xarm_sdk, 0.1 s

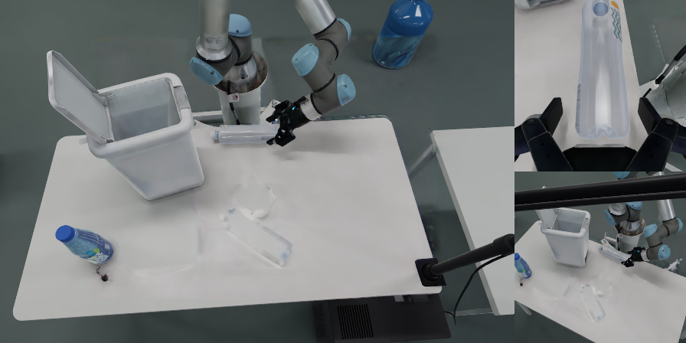R 249 245 47, 30 -64 -71, -90 -43 0, 87. Camera 813 479 952, -41 -20 -89, -42 91 -1
arm.set_servo_cartesian([249.1, 244.5, 46.9, 179.9, -45.2, -64.5])
arm.set_gripper_position(848)

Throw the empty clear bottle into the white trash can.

arm.set_servo_cartesian([250.8, 241.2, 39.9, 179.8, -45.2, -64.6])
arm.set_gripper_position(850)
